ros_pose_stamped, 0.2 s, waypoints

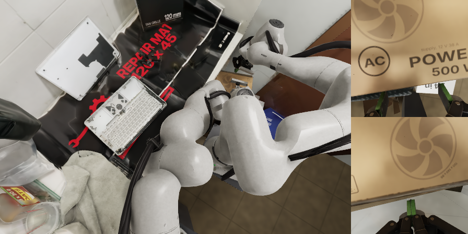R 100 -744 -151, 12 17 -98, 94 29 17, 1. L 43 -526 -164, 3 -27 -96, -96 -29 6, 88. Camera 140 -72 811, 13 -23 -96, -87 -50 0
right_pose: {position: {x: 0.0996, y: -0.7445, z: -0.1513}, orientation: {x: -0.586, y: -0.804, z: -0.105, w: 0.001}}
right_gripper: {position: 0.0011}
left_pose: {position: {x: 0.0428, y: -0.5256, z: -0.1638}, orientation: {x: 0.798, y: -0.586, z: 0.092, w: 0.102}}
left_gripper: {position: 0.0876}

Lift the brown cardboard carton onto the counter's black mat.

right_pose: {position: {x: 0.1064, y: -0.7386, z: -0.1690}, orientation: {x: -0.583, y: -0.805, z: -0.112, w: 0.008}}
right_gripper: {position: 0.0012}
left_pose: {position: {x: 0.0431, y: -0.5277, z: -0.1822}, orientation: {x: 0.799, y: -0.586, z: 0.093, w: 0.102}}
